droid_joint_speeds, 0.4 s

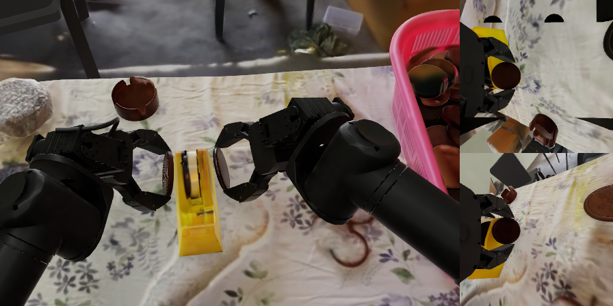R joints -53 -13 56 -69 -161 -25 -57, 583 53 41, 24 52 -82, -92 -14 -36, 77. L joints -39 35 -36 -87 160 -19 70, 577 162 38, 24 -50 -83, 95 -4 30, 79. Camera 153 72 775, 53 -3 -85, -6 -100 0

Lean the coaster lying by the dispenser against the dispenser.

[0.00, 0.01, 0.00, 0.04, -0.01, 0.04, 0.01, 0.18, 0.01, -0.01, 0.00, 0.01, 0.00, 0.01, -0.03, 0.13]
